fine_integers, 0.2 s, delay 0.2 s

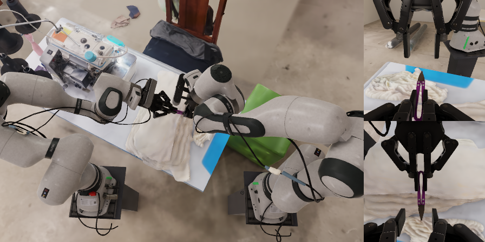R 295 -7 236, 6 30 -95, 98 -18 0, 45. L 306 48 184, -15 -87 -46, -99 16 1, 14. Camera -152 -2 1289, 35 1 -94, 4 -100 0
29544,-668,23614,-22525,-18717,-3505,4493,30640,4815,18426,14048,-16515,8421,1402

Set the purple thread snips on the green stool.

29588,-331,23732,-22401,-18749,-3606,4522,30108,4727,18872,13953,-16561,8378,0
